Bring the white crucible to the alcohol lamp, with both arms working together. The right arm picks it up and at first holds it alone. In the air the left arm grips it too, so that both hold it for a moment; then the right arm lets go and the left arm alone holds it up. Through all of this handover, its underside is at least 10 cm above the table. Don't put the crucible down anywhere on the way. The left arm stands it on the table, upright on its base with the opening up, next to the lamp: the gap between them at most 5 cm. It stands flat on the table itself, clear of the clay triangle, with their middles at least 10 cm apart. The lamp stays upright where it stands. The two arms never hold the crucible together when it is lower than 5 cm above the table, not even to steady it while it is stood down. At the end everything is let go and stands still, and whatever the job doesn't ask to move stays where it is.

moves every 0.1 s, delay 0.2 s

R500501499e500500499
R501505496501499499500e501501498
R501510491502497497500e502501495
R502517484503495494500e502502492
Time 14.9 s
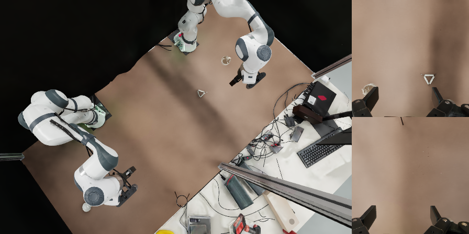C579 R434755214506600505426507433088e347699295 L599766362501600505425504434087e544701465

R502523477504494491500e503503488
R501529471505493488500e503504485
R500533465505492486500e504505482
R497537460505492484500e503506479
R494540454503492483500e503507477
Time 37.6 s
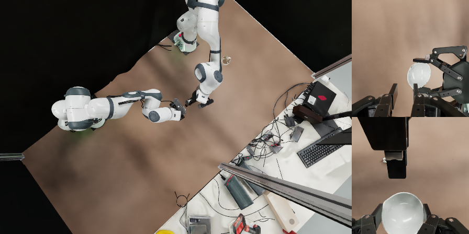C579 R514819323549582529550500414067e380712300 L521808329458587475425452456030e540704455

L492522487
L493519488
L494516489
L495516489
L495516489
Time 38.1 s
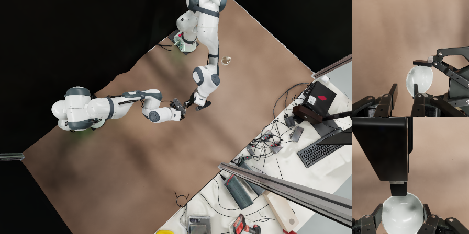C579 R514819323549582529550500413067e380712300 L519813328457587475425451455030e542705452

L494517489
L495515490
L496513490
L497511491
L498509491
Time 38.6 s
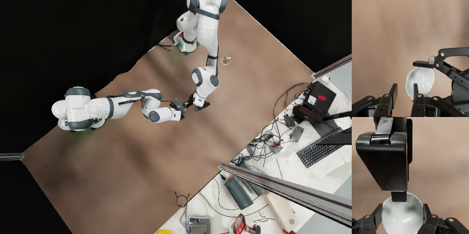C579 R514819323549582529550500413067e380712300 L518816327457587475425451456030e543706450

L498509491
L498509491
L497508492
L497505493
L499502495
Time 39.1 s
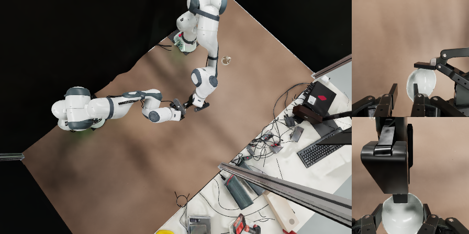C579 R514819323549582529550500413067e380712300 L518817326459588475424452456030e543707449

L500499497
L501498499
L501498501
L501499502
L501499502
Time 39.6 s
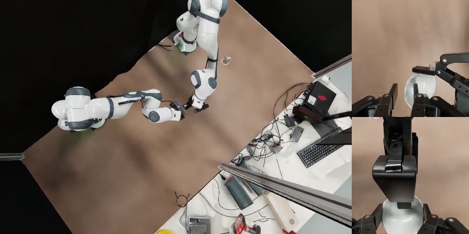C579 R514819323549582529550500413067e380712300 L517819324459587475425451456030e544708447

L501499502
L501499502
L501499502
L501499502
L501499502
L501499502
L501499502
L501499502
L501499502
L500499502
L500499502
L500499502
L500499502
L500499502500500500470
L500500501500500500470
L500500501500500500471
L500501501501500500488
L501502502501500500491
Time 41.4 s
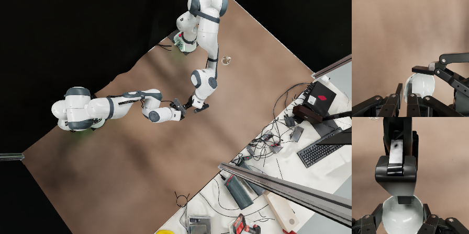C579 R514819323549582529550500413067e380712300 L517818324459587475424452456010e544708448

L501502502501500500491
L501502501501500500491
L501502501
L501502501
L501502501
L501502501
L501502501
L501502501
L501502501
L501502500
R500500498 L501502500
R500500498 L501502500
R500500498 L501502500
R500500498 L501502500
R500500498 L501502500
R500500498 L501502500
R500500498500500500521 L501502500
R500500498500500500521 L501502500
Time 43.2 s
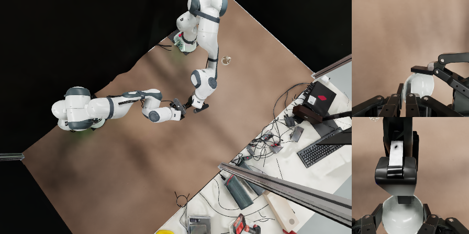C579 R514819324549582529550501413067e380712300 L517818325459588476424452456008e544708448

R500500498500500500521 L501502500
R500500498500500500517 L502501498
R500500502 L498498495
R500500506 L494497494
R500500506 L494496494
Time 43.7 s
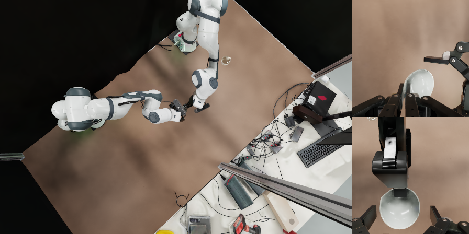C579 R514819322550582529549501413088e380712300 L519819326459588477425453454007e544708448

R500500506 L494496494
R500500505 L496497495
R500500503 L498497496
L500499497
L501499498
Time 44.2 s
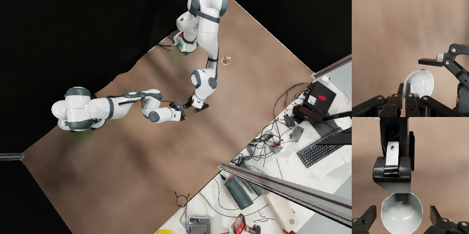C579 R514819323550582529550500413088e380712300 L517819325459588476424453455007e544708448

R496493496
R491485494
R484474490
R477466487
R470461484
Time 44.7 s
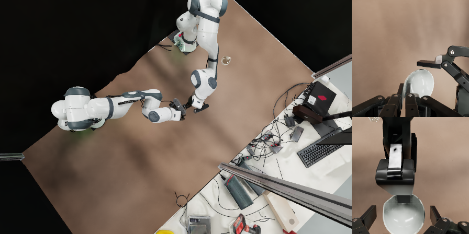C579 R514818323550581529550500413088e379712300 L517818325459588476424452456007e544708448

R465459484
R463461484 L506503505
R463463485 L511504511
R466468486 L519507520
R469473487 L524509528
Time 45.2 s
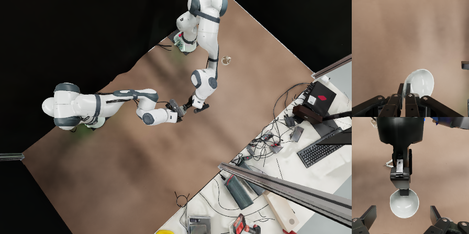C579 R508803318551581530550501414088e368705303 L518818325459588476424452456007e544708448

R474480489 L529509536
R478486491 L531507541
R483494493 L532504544
R487500494 L532503546
R490503495 L531503547
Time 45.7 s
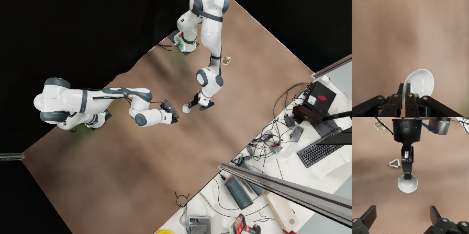C579 R500792315550581530550501414088e358701307 L528823331457587475425450457007e546707450

R492504496 L530503548
R493503496 L530503548
R493502496 L531504547
R494502496 L532504547
R495500497 L532504546
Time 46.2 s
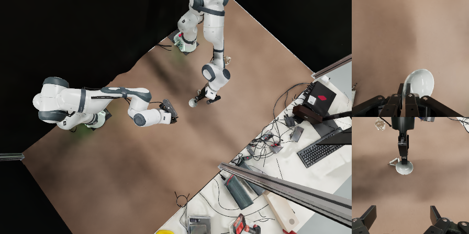C579 R499792314550581530550501414088e356700308 L541826343457587475425451457007e546704457

R497499499 L532503546
R498499501 L531503545
L531502545
L530502545
L530502544
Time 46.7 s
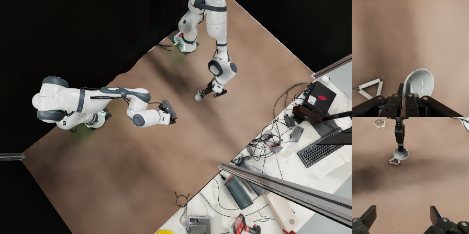C579 R498792314550582529550500413088e355700308 L554830356458587475424451457007e546702461

L529502544
L529502544
L528502543
L528502543
L528502543
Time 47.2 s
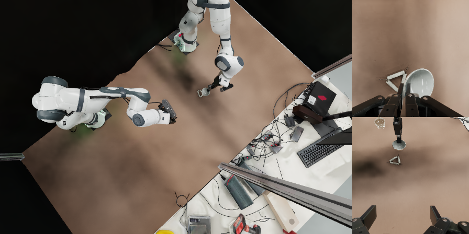C579 R497792314550582529550500414088e355700308 L567834369458587475424452457007e547702464

L528502543
L528503543
L528503544
L528504544
L528504544
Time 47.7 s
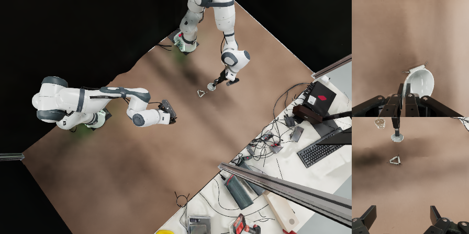C579 R497792314550582529550500414088e355700308 L581838382458587474425451456007e550701467

L528505544
L528506543
L528507542
L528509541
L529510540
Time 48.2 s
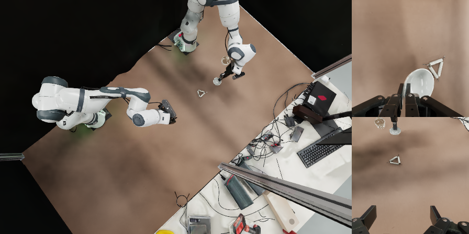C579 R497792314550582529550500413088e355700308 L593840395460588473424452456007e553702470

L529511539
L530510537
L531510536
L532510535
L532510535
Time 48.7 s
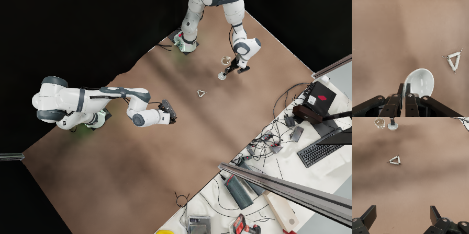C579 R497792314550582529550500413088e355700308 L604843407460588474424452456007e557703472

L532510535
L522507525
L519509523
L515510520
L514510520
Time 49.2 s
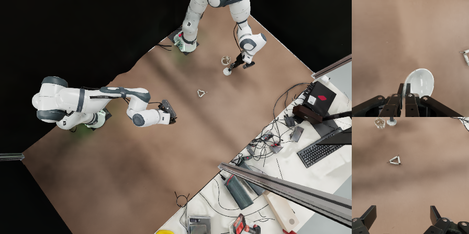C579 R497792314550582529550500413088e355700308 L616847418460588474424452456007e564705473

L510507517
L508509515
L505509512
L504510512
L504510511
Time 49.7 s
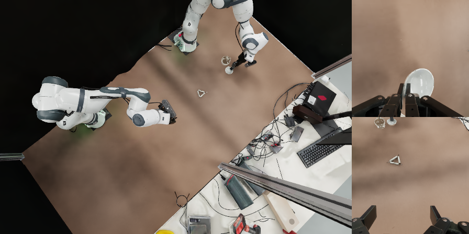C579 R497792314549582529550501413088e355700308 L621851423460588474424452456007e569708473

L504508511
L503508510
L503509509
L502510508
L502509508
